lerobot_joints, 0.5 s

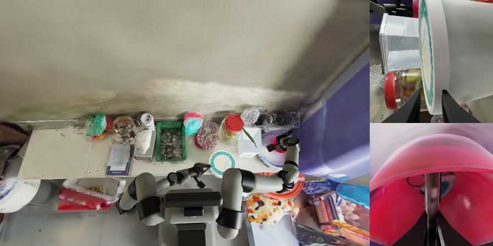R joints -15 65 -9 -63 -56 -32 -49, 387 -631 84, 13 -31 -94, 96 27 4, 8. L joints 5 39 -57 -113 -88 -13 6, 260 -136 103, 32 -93 -17, -6 16 -98, 20. Camera -90 35 1350, 46 -3 -89, -4 -100 1
{"right_j1.pos": -15.1, "right_j2.pos": 64.9, "right_j3.pos": -9.2, "right_j4.pos": -62.8, "right_j5.pos": -56.3, "right_j6.pos": -31.8, "right_j7.pos": -49.0, "right_grip.pos": 9, "left_j1.pos": 5.4, "left_j2.pos": 38.9, "left_j3.pos": -56.6, "left_j4.pos": -112.8, "left_j5.pos": -88.4, "left_j6.pos": -12.7, "left_j7.pos": 6.4, "left_grip.pos": 22}

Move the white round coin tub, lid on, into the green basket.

{"right_j1.pos": -15.3, "right_j2.pos": 64.5, "right_j3.pos": -8.8, "right_j4.pos": -62.1, "right_j5.pos": -56.7, "right_j6.pos": -32.5, "right_j7.pos": -48.6, "right_grip.pos": 25, "left_j1.pos": 5.8, "left_j2.pos": 38.7, "left_j3.pos": -56.5, "left_j4.pos": -112.6, "left_j5.pos": -88.8, "left_j6.pos": -13.0, "left_j7.pos": 6.5, "left_grip.pos": 22}
